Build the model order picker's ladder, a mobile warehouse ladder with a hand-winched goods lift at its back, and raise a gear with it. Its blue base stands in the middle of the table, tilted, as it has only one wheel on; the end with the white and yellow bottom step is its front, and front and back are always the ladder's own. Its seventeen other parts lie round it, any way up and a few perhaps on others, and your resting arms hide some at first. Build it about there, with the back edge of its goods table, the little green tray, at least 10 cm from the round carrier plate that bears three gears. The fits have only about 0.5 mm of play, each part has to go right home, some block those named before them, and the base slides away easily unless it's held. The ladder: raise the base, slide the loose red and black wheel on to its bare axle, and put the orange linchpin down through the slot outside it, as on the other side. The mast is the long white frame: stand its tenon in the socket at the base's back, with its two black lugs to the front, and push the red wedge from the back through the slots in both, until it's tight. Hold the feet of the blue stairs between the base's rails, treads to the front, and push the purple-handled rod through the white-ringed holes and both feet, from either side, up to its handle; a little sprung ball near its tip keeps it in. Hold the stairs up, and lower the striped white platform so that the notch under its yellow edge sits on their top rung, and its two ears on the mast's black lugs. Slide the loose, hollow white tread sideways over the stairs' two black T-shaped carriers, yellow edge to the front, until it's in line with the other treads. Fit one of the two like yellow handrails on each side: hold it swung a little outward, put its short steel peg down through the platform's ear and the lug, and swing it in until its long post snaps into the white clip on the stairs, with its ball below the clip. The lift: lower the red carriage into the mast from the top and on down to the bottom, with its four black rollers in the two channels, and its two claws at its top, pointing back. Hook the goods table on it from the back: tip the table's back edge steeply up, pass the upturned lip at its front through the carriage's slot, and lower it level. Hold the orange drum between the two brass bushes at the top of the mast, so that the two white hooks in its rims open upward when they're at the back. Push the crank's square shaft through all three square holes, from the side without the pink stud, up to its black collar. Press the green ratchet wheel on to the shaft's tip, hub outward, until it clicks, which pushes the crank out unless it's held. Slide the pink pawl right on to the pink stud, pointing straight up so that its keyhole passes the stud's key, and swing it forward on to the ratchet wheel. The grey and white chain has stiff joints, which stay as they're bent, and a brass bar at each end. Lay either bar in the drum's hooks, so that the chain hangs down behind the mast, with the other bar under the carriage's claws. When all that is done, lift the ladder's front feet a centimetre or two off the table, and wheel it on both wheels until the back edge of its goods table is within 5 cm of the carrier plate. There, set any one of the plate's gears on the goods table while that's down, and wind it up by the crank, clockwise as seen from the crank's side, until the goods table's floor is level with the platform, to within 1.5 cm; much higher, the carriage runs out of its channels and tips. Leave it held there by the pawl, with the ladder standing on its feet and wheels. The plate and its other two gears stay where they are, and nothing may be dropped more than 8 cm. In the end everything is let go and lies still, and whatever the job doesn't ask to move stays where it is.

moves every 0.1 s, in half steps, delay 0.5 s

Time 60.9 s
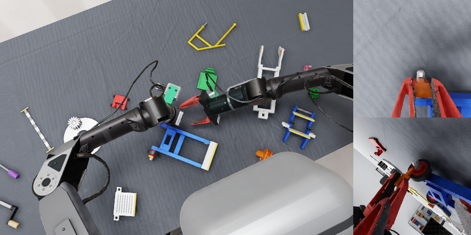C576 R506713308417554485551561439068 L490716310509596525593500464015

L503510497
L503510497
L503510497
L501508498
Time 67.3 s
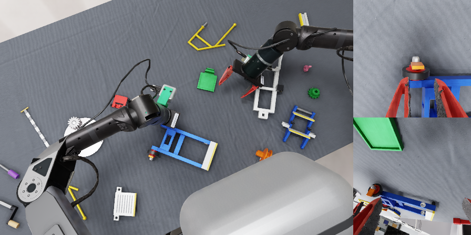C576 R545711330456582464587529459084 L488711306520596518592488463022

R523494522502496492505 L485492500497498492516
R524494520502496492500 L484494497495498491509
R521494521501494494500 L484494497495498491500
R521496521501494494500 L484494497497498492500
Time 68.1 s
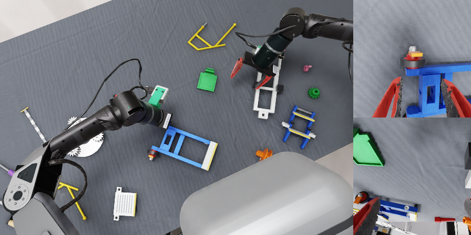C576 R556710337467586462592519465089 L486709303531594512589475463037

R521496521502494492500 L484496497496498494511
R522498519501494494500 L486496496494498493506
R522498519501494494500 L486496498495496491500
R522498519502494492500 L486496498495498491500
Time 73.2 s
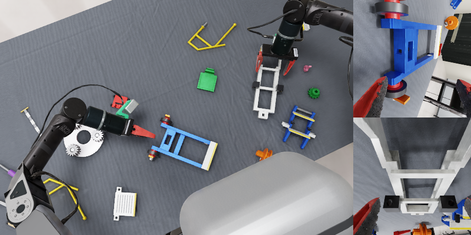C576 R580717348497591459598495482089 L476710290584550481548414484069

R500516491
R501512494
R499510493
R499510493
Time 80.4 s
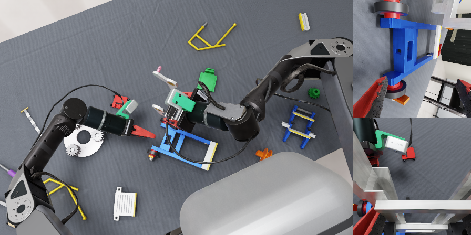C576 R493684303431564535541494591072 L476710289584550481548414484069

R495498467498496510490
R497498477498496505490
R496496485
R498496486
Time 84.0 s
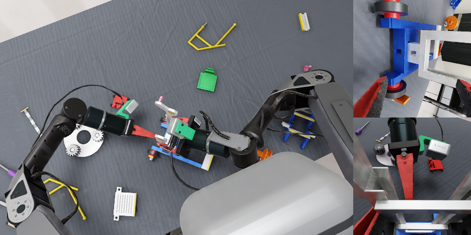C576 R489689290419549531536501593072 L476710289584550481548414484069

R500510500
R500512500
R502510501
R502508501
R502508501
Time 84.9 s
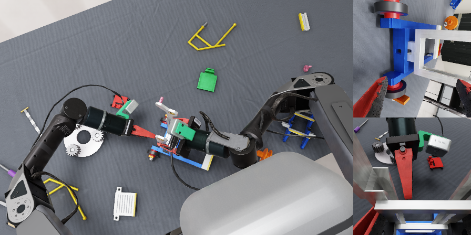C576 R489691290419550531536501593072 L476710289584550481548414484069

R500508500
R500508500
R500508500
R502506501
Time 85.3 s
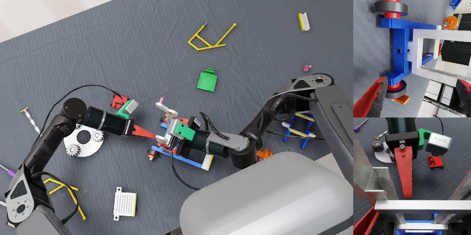C576 R489692290419550531536501593072 L476710289584550481548414484069

R502508501
R500506500
R502506501
R501504498
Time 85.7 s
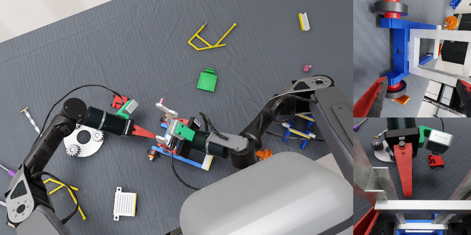C576 R489694290419550531536501593072 L476710289584550481548414484069

R501504498
R502504501
R502504501
R500504500
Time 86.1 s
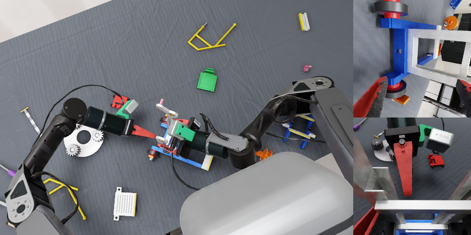C576 R489694290419549531536500593072 L476710289584550481548414484069

R501504498
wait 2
R500502500500500500514 L490498493506502501500
R500502500500500500507 L481496485511506501500
R500500500500500500505 L474494479514508502500
L475496487509504504500
L477494487507502503500
L478492486510504502500
L476492480510504502500
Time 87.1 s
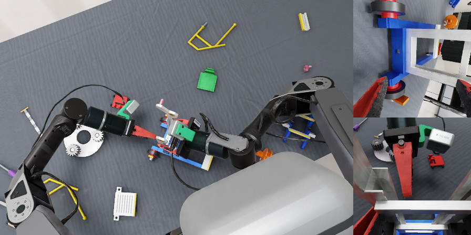C576 R489694290418549531536500593080 L476709288584550480546414479069

L472494479510504502500
L472494479510504502500
L472492480510504502500
L473492481510504502500
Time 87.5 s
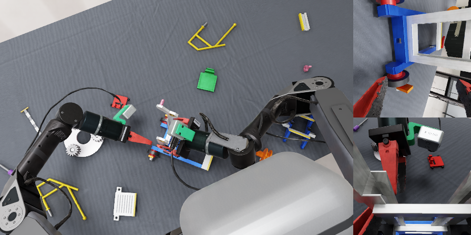C576 R489694290418549531536500593079 L472709284583552480547416473069

L477492483507502503500
R503500499 L478492481507504503500
R505498498 L480492477510504502500
R508496497 L480492476510504502500
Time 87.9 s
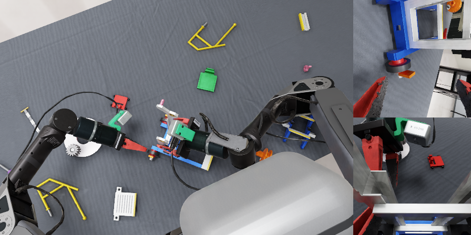C576 R489694290418549531536500593079 L469708280582554480546418466069

R508496497 L479492475510504502500
R507498499 L479492475510504502500
R509498500 L479492475510504502500
R508496497 L480492476510504502500
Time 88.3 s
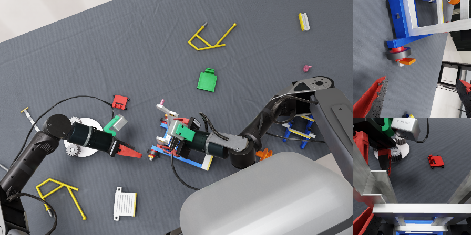C576 R489694290418549531536500593079 L465707276580556480546420460069

R507498499 L482492483510504502500
R512494499 L487492481510504502494
R519492498 L490492478510504502494
R521490497 L491492472512504503500
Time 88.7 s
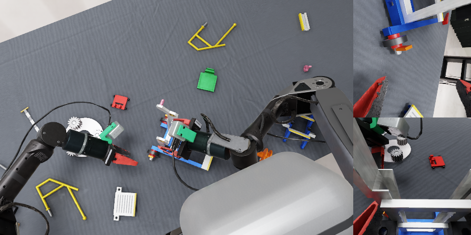C576 R490693289418549531535501594079 L463707270579558481545423454069

R521490497 L489492471512506503500
R520488496 L487492470512506503500
R520488496 L488492473512504503500
R514492498 L491492481508502502500
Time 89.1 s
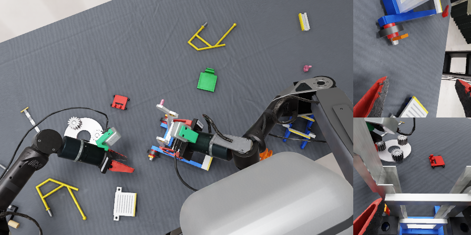C576 R491692288418549531535501594079 L461706266578560481543427447065

R516490503 L496494480508504502500
R520486505 L502494477510506502500
R522482506 L506492472512506503500
R521478507 L504494471512506503500
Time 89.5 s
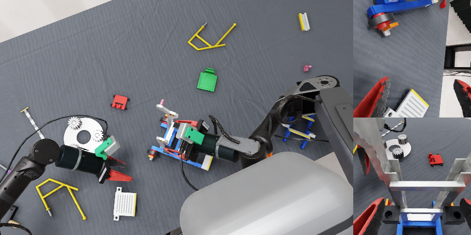C576 R495690287418549530535501594079 L460705260576562483542432440064

R521478507 L503494469512506503500
R516484507 L502496477508504502500
R515484511 L507496479508504502492
R518480515 L514498480510506502492
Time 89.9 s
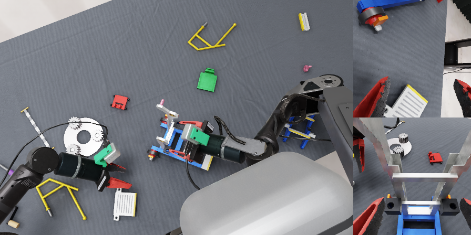C576 R498688286418549530535501594079 L461704256575564484541436435064

R518476517 L520496476511506501496
R518476517 L520498476511506501500
R518476515 L518498475510506502500
R516478514 L514498478508506502500
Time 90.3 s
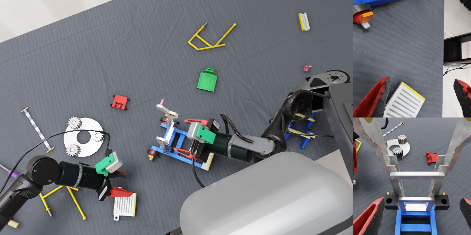C576 R501685287418549530535501594079 L462703251573566486539442429061

R509486509 L517498482508504502494
R504494506 L522500486508504502494
R501496503 L526500486508506502500
L528500487509506500500
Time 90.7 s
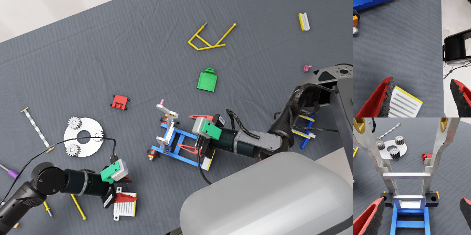C576 R505681289419550531536501593079 L466702247572568487536448422057

L529500485509506500500
R499496502 L527500484508504502500
L526500486508504502500
L527500488508506502500
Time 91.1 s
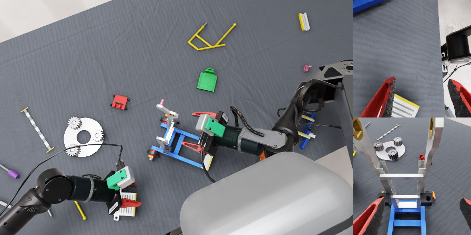C576 R506680290419549531536500593079 L470702244571570489533453418051

L530502492506506501500
L532502493507504499500
L534502493507504499500
L534502493506506501500
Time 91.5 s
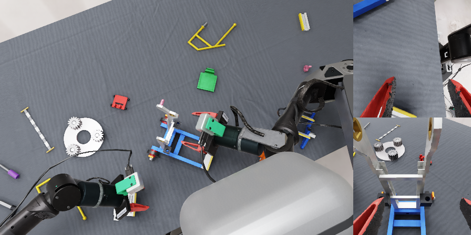C576 R506679291419549531536500593079 L476702242570571491531459414051

L536502494508506502500
L536502494509506500500
L532500493507506499500
L530502496504506500494
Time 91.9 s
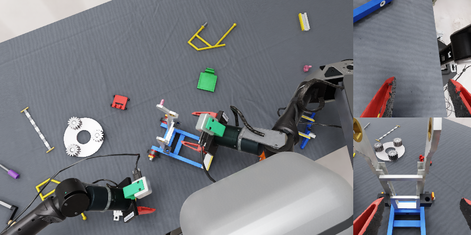C576 R506679291419549531536500593079 L480702241569572493530463412051

L533504500504506500494
L536504499507506499500
L537504497507506499500
L534504498504504500500
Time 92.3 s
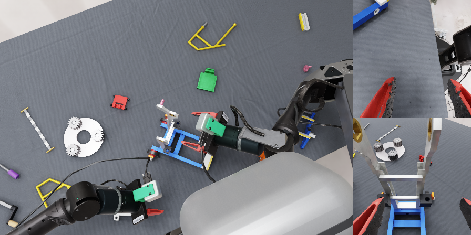C576 R506679291419549531536500593079 L486703240568573495527468409051

L536504499504504500500
L536504499506506501500
L532504497504506500500
L531504499504506500500
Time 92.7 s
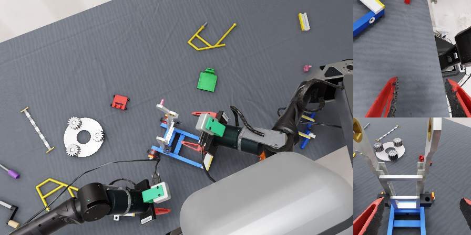C576 R506679291419549531536500593079 L492704240567574496525472407046

L532506502504506500500
L534504502505506498500
L534506502505504498500
L534506502504504500500
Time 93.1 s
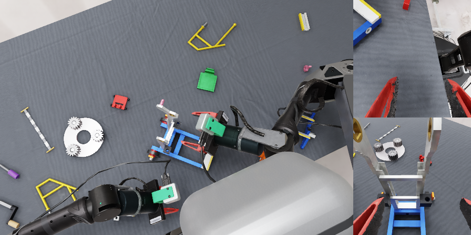C576 R506679291419549531536500593079 L498705241566575497523476406046

L535506501504506500500
L537504501504506500500
L532506502504504500500
L531506503504504500500
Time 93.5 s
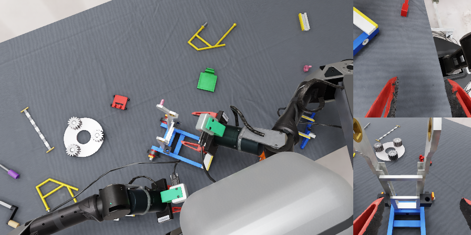C576 R506679291419549531536500593079 L503706242566575499521479404046

L531508505504504500500
L532508506504504500500
L532510508503504499500
L531510510504504500500
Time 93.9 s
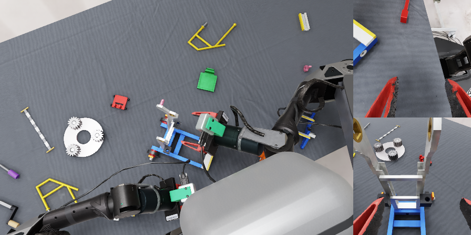C576 R506679291419549531536500593079 L508708243566576499519483403046

L531510510
L532510508504504500500
L530508507
L529510509502504501500
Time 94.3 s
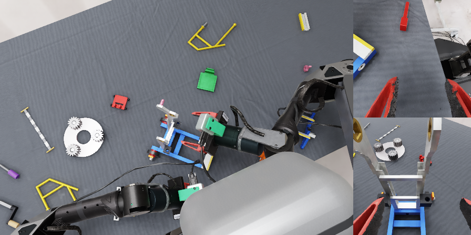C576 R506679291419549531536500593079 L514709244566576500517485403046

L528512511504504502500
L529512513
L530512512503502499500
L528512511504502500500
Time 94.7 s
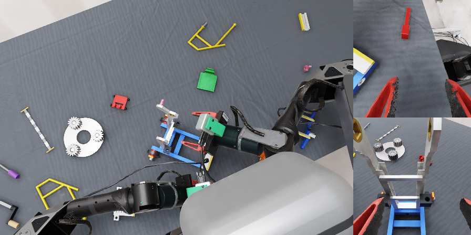C576 R506679291419549531536500593079 L519711246565576501515489402046

L526512510
L524510509503502499500
L522510510
L519510507502502501500
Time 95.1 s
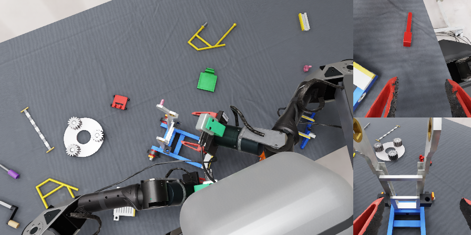C576 R506679291419549531536500593079 L524714249565576502513491401046

L517510506
L515508507
L513508506503502499500
L511508505
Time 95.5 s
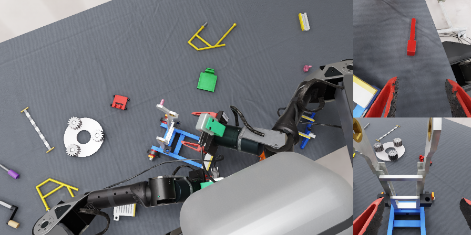C576 R506679291419549531536500593079 L528716251565576503513493401046

L511508505
L511508505
L508508506
L509506504
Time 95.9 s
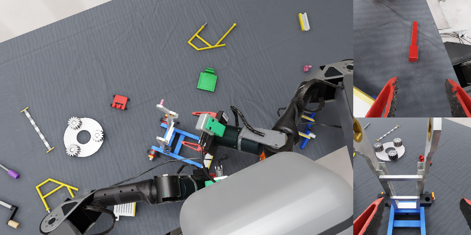C576 R506679291419549531536500593079 L531717252564576503512494401046

L507506503502502501500
L507504503
L505504502
L505504504
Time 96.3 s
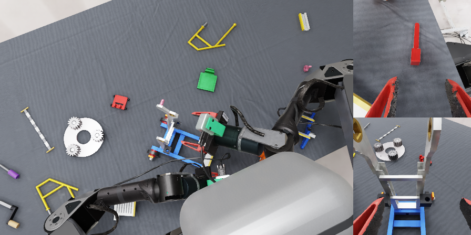C576 R506679291419549531536500593079 L532719252565576503511494401046

L505506504
L505504502
L504504502
L504504502
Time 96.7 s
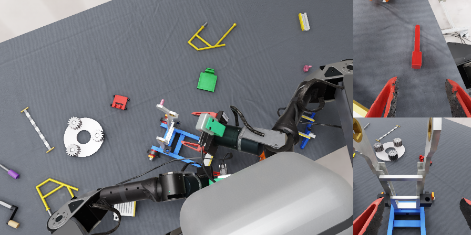C576 R506679291419549531536500593079 L534719253565576503511495401046

L503506503
L505504504
L505504504
L505504502
